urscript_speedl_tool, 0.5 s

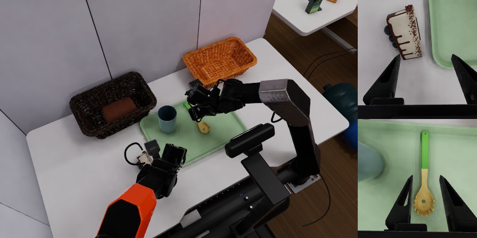R 74 883 586, -30 81 50, 85 -1 52, 36. L -72 898 355, -23 81 54, 92 0 40, 71. Camera 970, 0 85 53, 100 0 0

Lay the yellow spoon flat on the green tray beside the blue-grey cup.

speedl(in_tool([0.001, 0.000, 0.000, 0.00, 0.00, 0.00]), a=5) # right
rq_move(157) # right
speedl(in_tool([0.000, -0.028, 0.033, 0.13, 0.24, -0.16]), a=5) # left
rq_move(56) # left
